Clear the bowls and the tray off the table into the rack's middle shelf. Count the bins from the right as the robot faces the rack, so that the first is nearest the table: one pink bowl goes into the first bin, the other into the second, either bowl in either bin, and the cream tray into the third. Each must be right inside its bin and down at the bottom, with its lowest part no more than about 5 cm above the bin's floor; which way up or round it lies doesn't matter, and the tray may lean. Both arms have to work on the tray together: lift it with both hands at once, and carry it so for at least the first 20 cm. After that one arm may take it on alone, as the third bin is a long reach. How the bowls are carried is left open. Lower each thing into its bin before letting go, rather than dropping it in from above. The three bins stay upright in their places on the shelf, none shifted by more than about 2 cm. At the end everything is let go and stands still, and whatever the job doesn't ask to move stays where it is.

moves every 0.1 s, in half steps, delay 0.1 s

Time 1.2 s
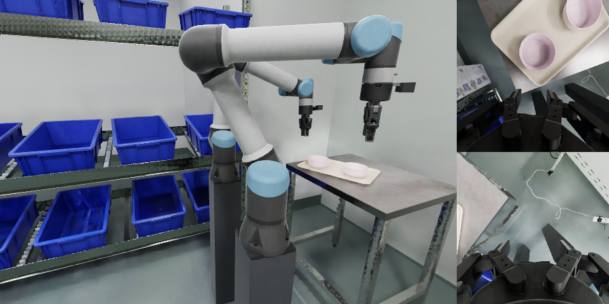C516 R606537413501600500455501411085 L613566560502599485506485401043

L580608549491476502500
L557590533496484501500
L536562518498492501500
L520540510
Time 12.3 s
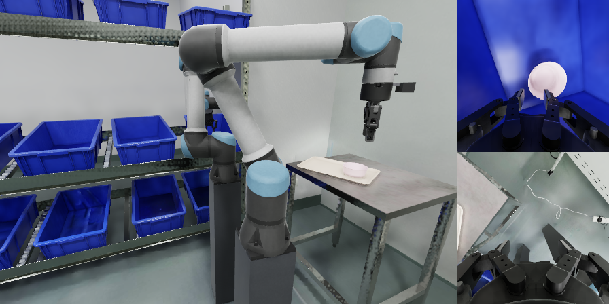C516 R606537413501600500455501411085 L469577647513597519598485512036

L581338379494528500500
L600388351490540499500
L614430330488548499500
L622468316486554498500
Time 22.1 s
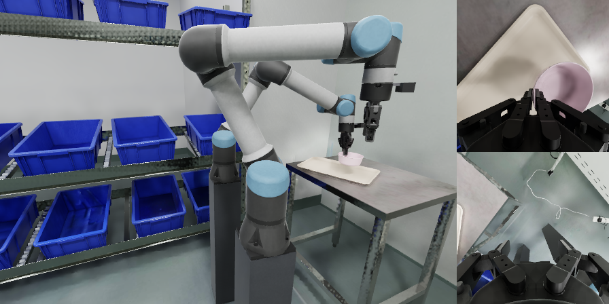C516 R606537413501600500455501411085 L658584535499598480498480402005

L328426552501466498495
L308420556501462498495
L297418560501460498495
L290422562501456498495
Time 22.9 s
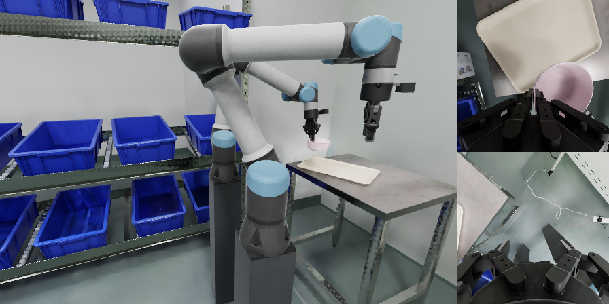C516 R607537413501600500455501411085 L614567548506598481529480406005

R580538578512468501493 L279454563500444500495
R603550601516460502488 L277460562500442500495
R617558618518454503488 L275466564500438500495
R627562627518450503489 L275472564500436500495
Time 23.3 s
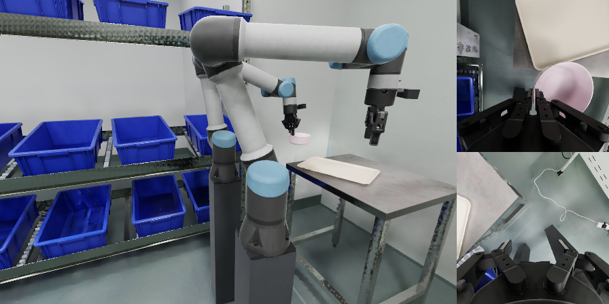C516 R617542423500600506468505405078 L584561556510598483552480417005

R631566634520448503489 L275476564500434500495
R632566637520446503489 L275480564501434498495
R634568637520446503489 L275482564501434498495
R634568637520446503489 L276484566502434501495
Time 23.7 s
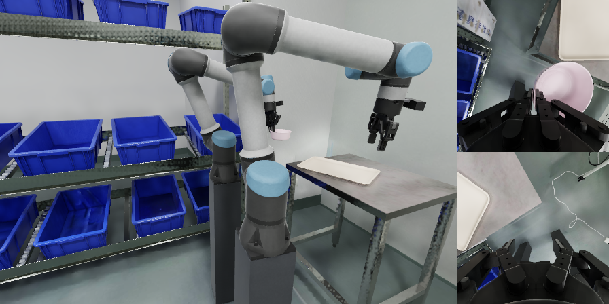C516 R632550438496599513489513401067 L557558565515598486572480434005

R634568637520446503490 L275484568502436501495
R636568638520446502489 L278484573500436500495
R636570638520446502489 L279484578500436500495
R636570638520446502489 L281484584500438500495
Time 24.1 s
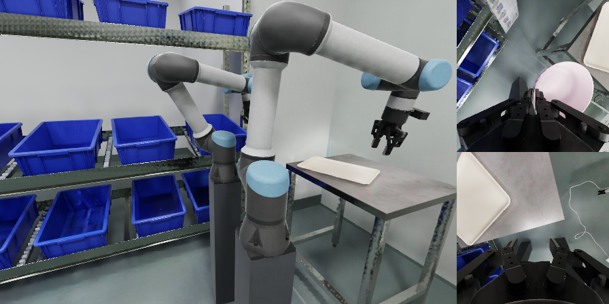C516 R648558454491598520510521403056 L531557574518598491587480456005

R634570637520446503490 L283482587500440500495
R634570637520446503489 L285480594500442500495
R632570637520446503490 L288480599500442500495
R632570637522446504489 L290480605501444498495
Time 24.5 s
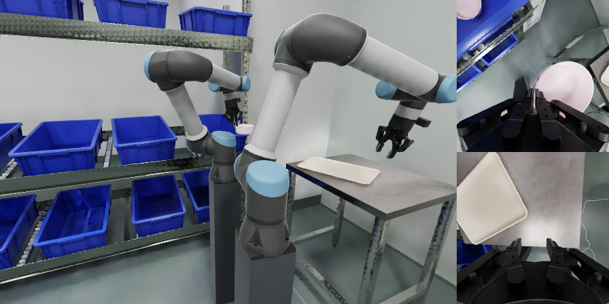C516 R663565468486596525529528408046 L509555583519598495595480476005

R632570637522446504489 L293482610501444498495
R630574638522446504486 L292482612502446499495
R627578639520446503487 L292482614502446499495
R605590629517452505492 L288482607504448501495
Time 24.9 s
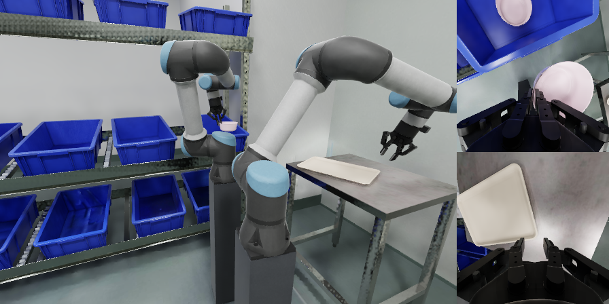C516 R679573484478593529548536420035 L484554596520598499598480499005

R583600619513458504493 L283482599504450501495
R549596593510470503500 L278482581504452501495
R524586569508480502500 L272482567506454502495
R508562546504490501500 L267482545506458502495
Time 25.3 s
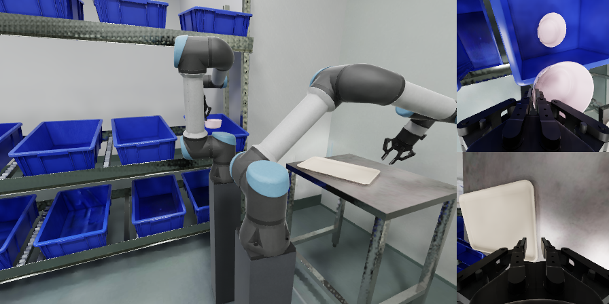C516 R690583498472591530560541432027 L459552608519598504596480519005

R501540527502494501500 L263484530508460502495
R500524516 L264484507510466503495
R500514508 L264484490512468503495
R498508506 L265484470512472503495
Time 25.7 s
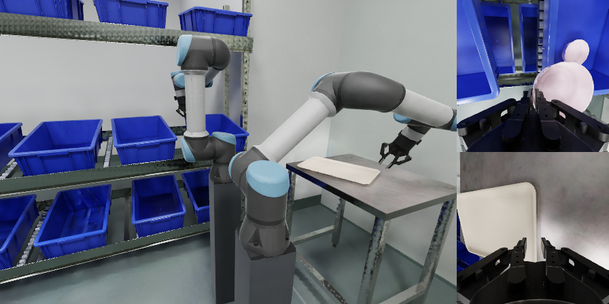C516 R691589502471591530562542434027 L431551613518598510592480535005

R499504504 L267484456513476504495
R499504504 L270486446513478504495
L269486442513480506495
L270486438513480506495
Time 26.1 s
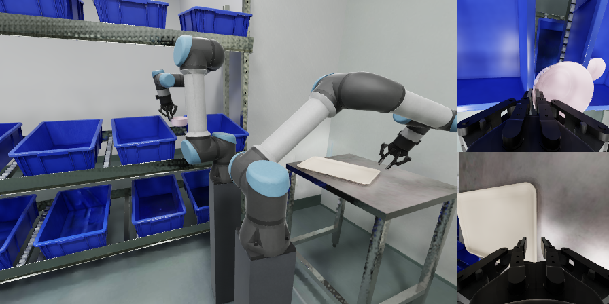C516 R691590502471591530563542434027 L404550608515598516588479543005

L271486436513480506495
L272500439513480506495
L274514441513480506495
L296560456512482503495
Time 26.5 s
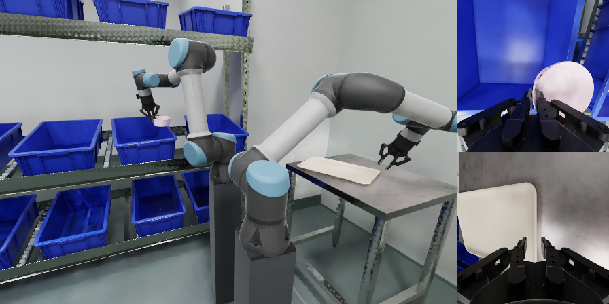C516 R691590502471591530563542435027 L373549600511597523584479550005

L317600470510484503495
L361646490508488502495
L399680505506492502495
L433700519
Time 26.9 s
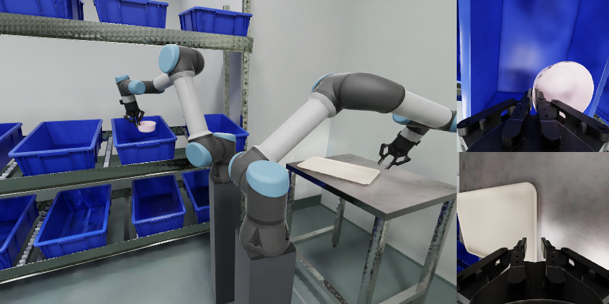C516 R691590502471591530563542435027 L353562597509596527581478555006

L455710527
L472694527
L480676526
L486640521
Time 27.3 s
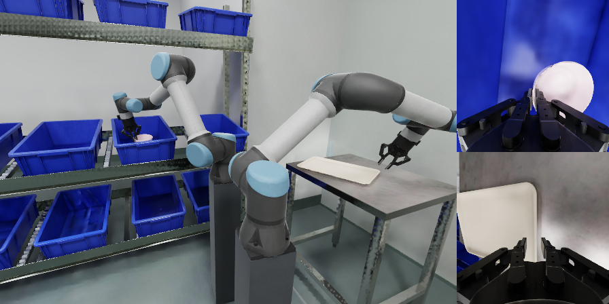C516 R691590502471591530563542435027 L348584600508596528580477555006

L491608516
L494578513
L497558510
L498538508
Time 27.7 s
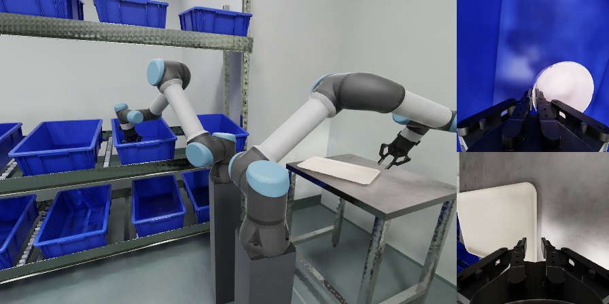C516 R691590502471591530563542435027 L347599602508596528580477555006

L498524506
L499512504
L499506502
hold
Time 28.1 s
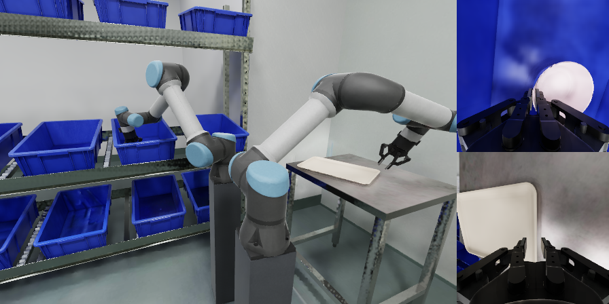C516 R691590502471591530563542435027 L346602603508596528580477555006

hold
hold
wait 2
L500498500500500500530
L500498500500500500530
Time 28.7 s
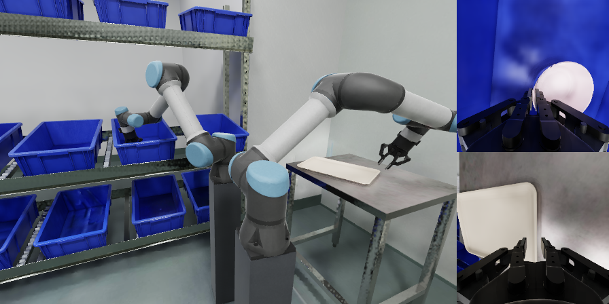C516 R691590502471591530563542435027 L346603603508596528580477555006

L500498500500500500530
L500498500500500500530
L500478494500500500525
L497458489500500500509
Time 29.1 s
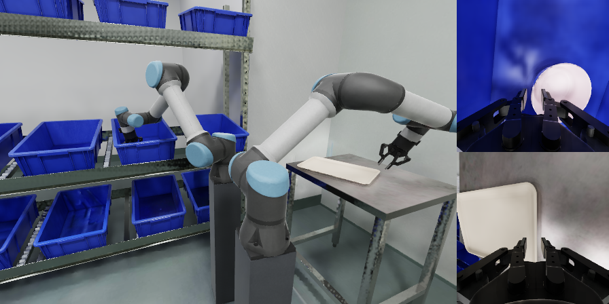C516 R691590502471591530563542435027 L346603603508596528580477555031

L501416482
L503378476
L508338473
L512308470
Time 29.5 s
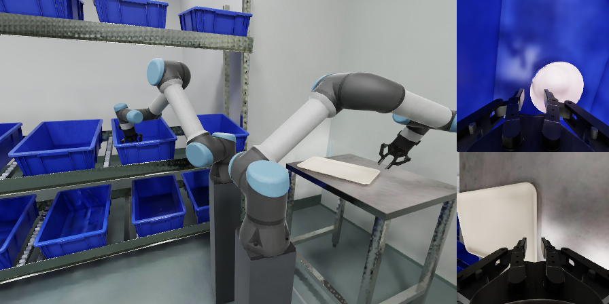C516 R691590502471591530563542434027 L347595601509596527580477555036

L529292471499502502500
L545284473
L584304488496508501500
L620326500494512500500
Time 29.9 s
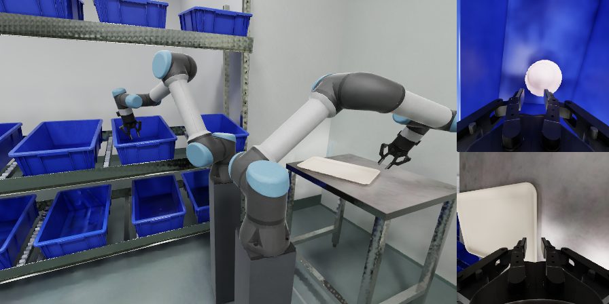C516 R691590502471591530563542434027 L351569598509596527581477555036

L659374519492516500500
L686416533490518497500
L704454542490520497500
L713480549490522497500
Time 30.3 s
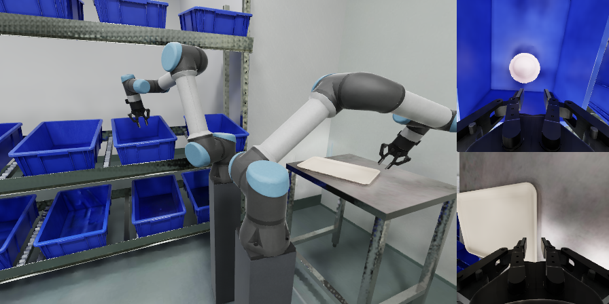C516 R691590502471591530563542434027 L367556600511597524583478551036

L718494552488522497500
L720502553488522497500
L720506553488524497500
L720508551488524497500
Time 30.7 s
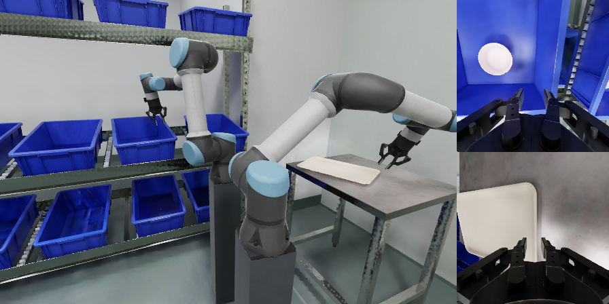C516 R691590502471591530563542434027 L393554607514597518587479544036

L723510543488526497500
L723510533490528499500
L726510517490530499500
L725508505490534499500
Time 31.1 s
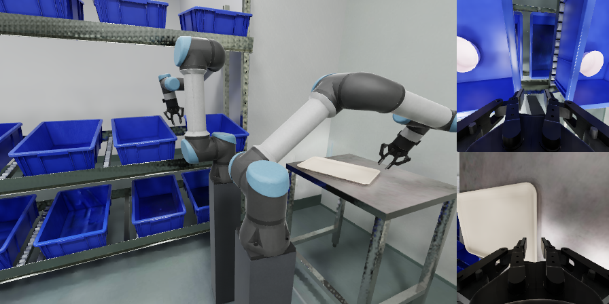C516 R691590502471591530563542434027 L423556614517598511592480534036

L725508484492538500500
L725508469492542500500
L720506449494544498500
L716506433496548499500
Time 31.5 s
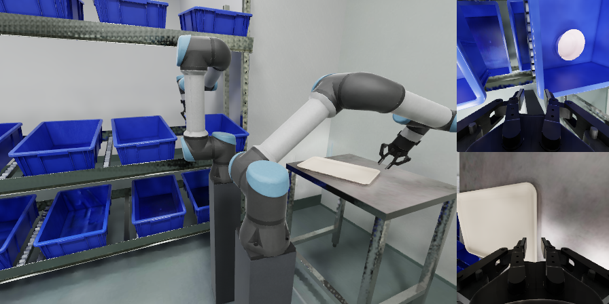C516 R691590502471591530563542434027 L447556613519598506596480522036

L709506415498550499500
L704506401498552499500
L700506392500554500500
L698506387500554500500
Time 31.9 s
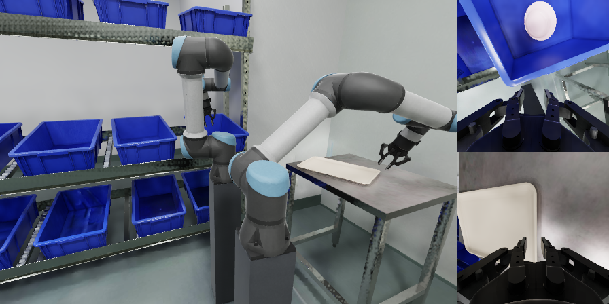C516 R691590502471591530563542434027 L476557603520598500598480499036

L697510389498554499500
L698512391499552498500
L700518400497550497500
L704522407497548495500
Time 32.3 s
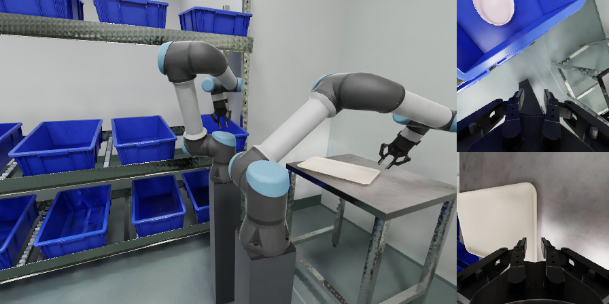C516 R691590502471591530563542434027 L497558591520598496596480480036

L708528417496546493500
L710532424496546493500
L713538435494542490500
L715542444495540488500
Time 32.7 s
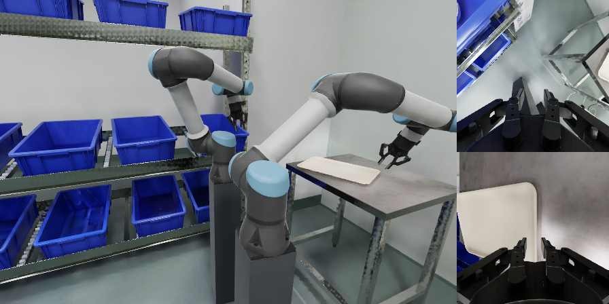C516 R691590502471591530563542434027 L522561582521597490590477462036

L716548454493538488495
L718552463491536487495
L718556469489534487494
L720558476490532485490
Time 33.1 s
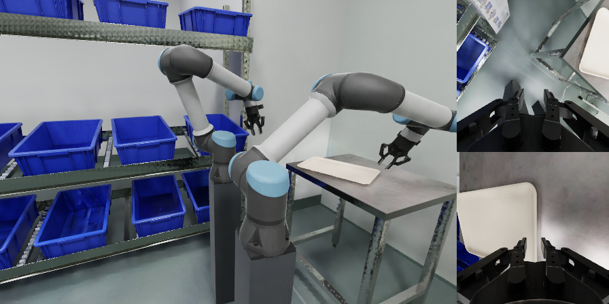C516 R691590502471591530563542434027 L548566576524596484581471449035

L722560479490530485494
L721562481490530485500
L716570477490528485500
L713578474491526487500
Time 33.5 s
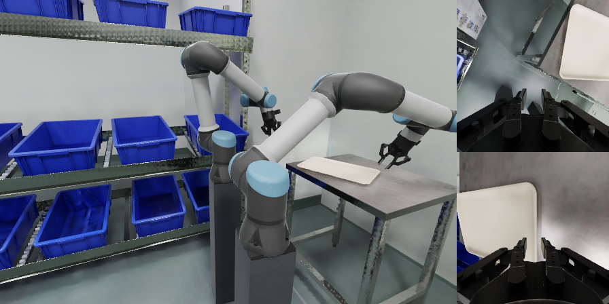C516 R691590502471591530563542434027 L574573574527593476572464441027

L691582470493520490500
L669584468496516493500
L632574472498510493500
L600564476499506496500
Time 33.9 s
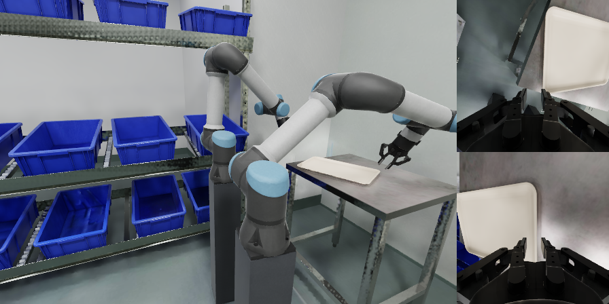C516 R691590502471591530563542434027 L599584570528591470564459435027

L565544483
L540526490
L522514494
L513506497
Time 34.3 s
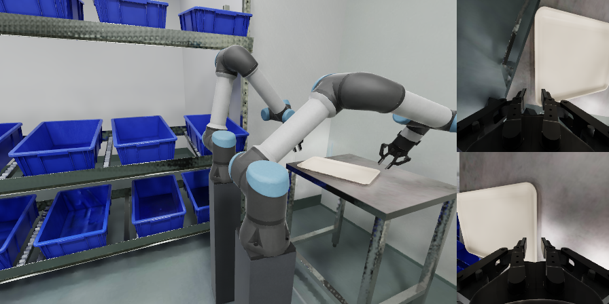C516 R691590502471591530563542434027 L607589568529591470563458434027

L508502500
L506500502
L504498501
hold
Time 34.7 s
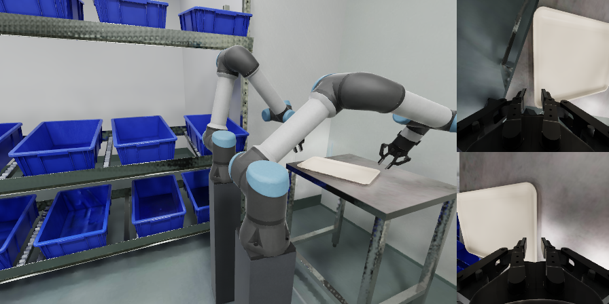C516 R691590502471591530563542434027 L607590568529591470563458434027

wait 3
R498518508 L506518493
R497538518 L514536485500498500500
R491562526502498501500 L523562475
R484584535 L530582467500496500500
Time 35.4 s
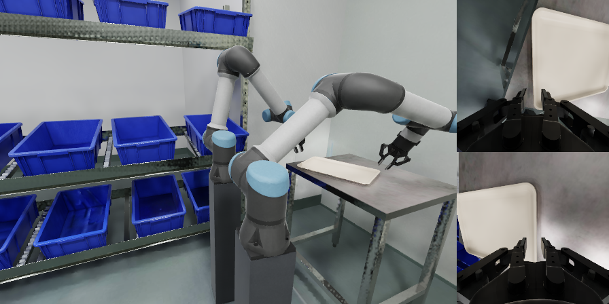C516 R691591503471591530563542434027 L609591567529591470563458434027

R482582534 L526580468
R481574530 L520572472
R483554522 L512552480
R487536515 L505534489
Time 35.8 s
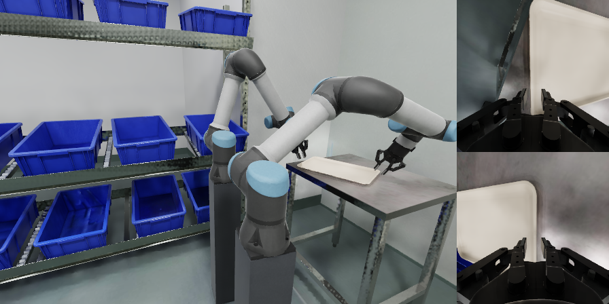C516 R689599506471591531563542435027 L612599564530591470563458435027

R491524510 L500520494
R494516507 L497512497
R495512505 L497508497
R495510505 L496506499
